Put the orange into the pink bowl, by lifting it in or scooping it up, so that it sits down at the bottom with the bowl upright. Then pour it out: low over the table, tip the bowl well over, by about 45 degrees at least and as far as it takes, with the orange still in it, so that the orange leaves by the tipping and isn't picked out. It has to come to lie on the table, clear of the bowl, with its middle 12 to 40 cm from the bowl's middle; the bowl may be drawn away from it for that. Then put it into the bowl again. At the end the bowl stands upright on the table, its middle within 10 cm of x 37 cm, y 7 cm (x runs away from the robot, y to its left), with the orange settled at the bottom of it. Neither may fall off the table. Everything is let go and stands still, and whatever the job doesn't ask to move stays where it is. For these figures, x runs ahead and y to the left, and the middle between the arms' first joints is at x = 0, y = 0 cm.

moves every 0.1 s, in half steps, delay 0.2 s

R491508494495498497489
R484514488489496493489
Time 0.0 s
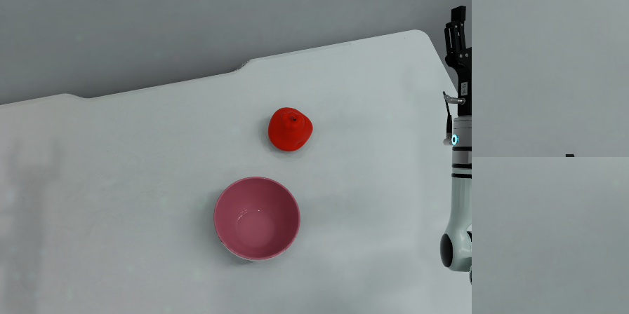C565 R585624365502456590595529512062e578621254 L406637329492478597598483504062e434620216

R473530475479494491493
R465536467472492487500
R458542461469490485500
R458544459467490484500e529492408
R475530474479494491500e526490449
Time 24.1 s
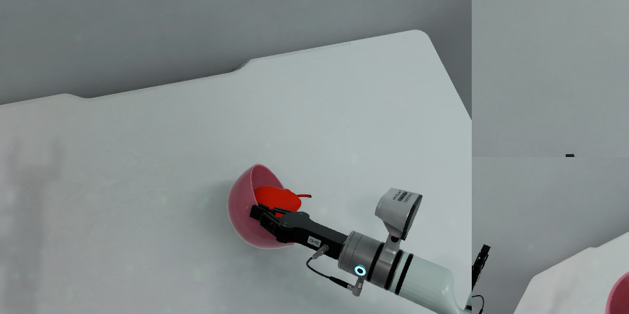C565 R507667307415522548546576546006e606610244 L406637329492478597598483504062e434620216

R517494516481518530494
R521496515483518529494
R522498513483518529494
R521498515481518528494
R519498515481518528494
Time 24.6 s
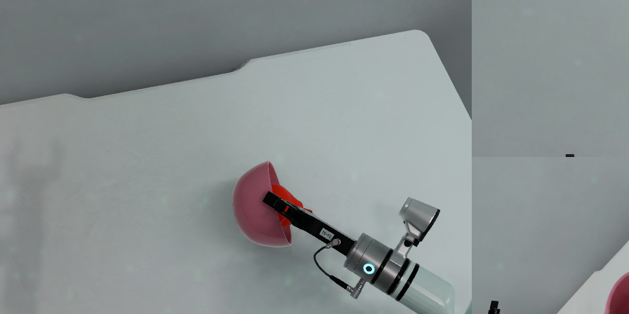C565 R512665312420509559529592526006e601614241 L406637329492478597598483504062e434620216

R517496514483520529494
R517498514483520529494
R517498514481518530494
R517498514481518530494
R518498512483520529494
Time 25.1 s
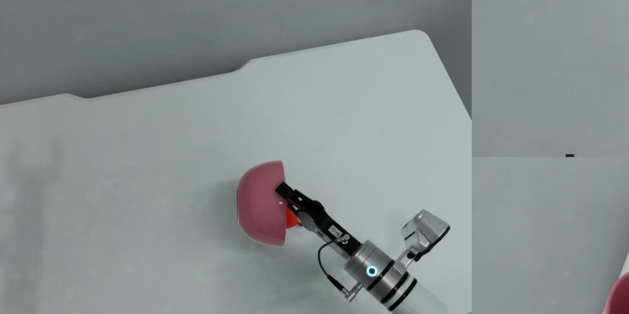C565 R517665315429500571506600506006e594618238 L406637329492478597598483504062e434620216

R518500512483520529494
R514502511483518527494
R509502512484516525494
R493498513487514522494
R480496516490512516494
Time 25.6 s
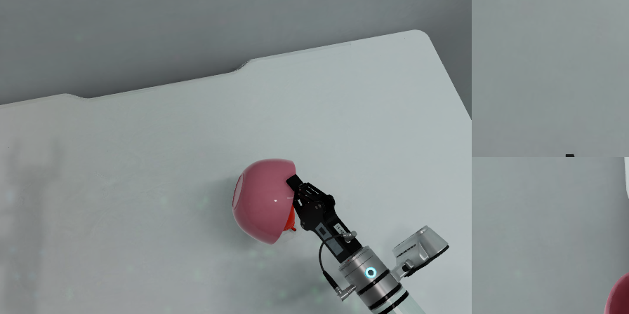C565 R520665319442496582480598491006e587621235 L406637329492478597598483504062e434620216

R473494512493506511494
R477494511497502505494e491502512
R481494510499502504494e494502515
R480492506
R485496505
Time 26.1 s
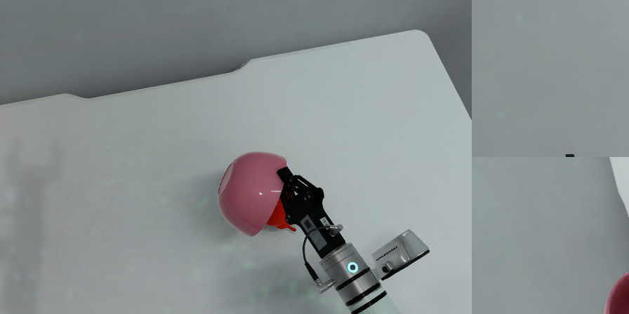C565 R516664322449496586469594486006e582623234 L406637329492478597598483504062e434620216

R487498505498500501494
R487498505
R487496505
R491498504
R495496503
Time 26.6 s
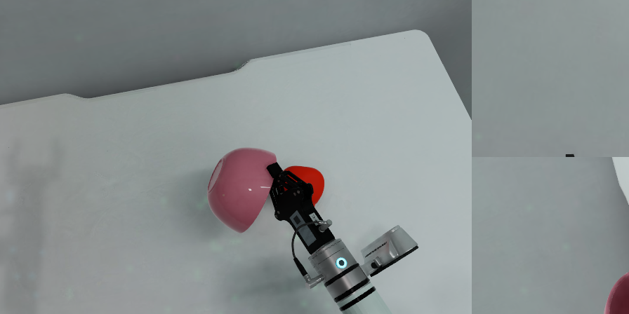C565 R513663323449496586468594486006e581623235 L406637329492478597598483504062e434620216

hold
hold
hold
hold
hold
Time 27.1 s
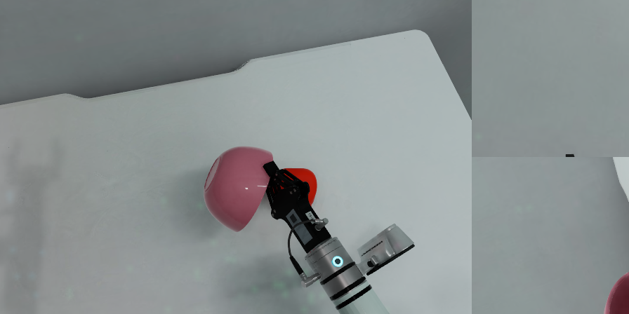C565 R511663323449496586468594486006e580623235 L406637329492478597598483504062e434620216

R490498498503498497494
R481496495508494492494
R463494489513488487494
R452492485517484481494
R443490481520480478494
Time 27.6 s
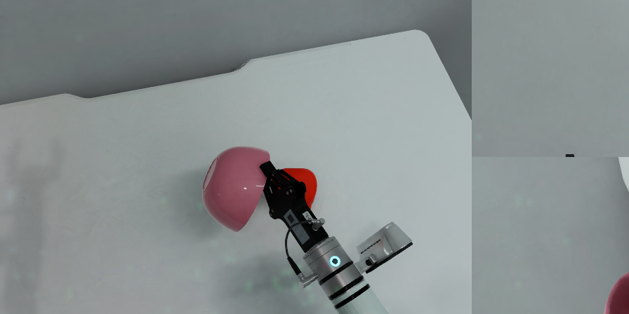C565 R509663323447495584473595488006e580623236 L406637329492478597598483504062e434620216

R441490480520480474494
R443494481522480474494
R441494480522478476494e503496533
R443496479522478474494e506494534
R446496477520478474494
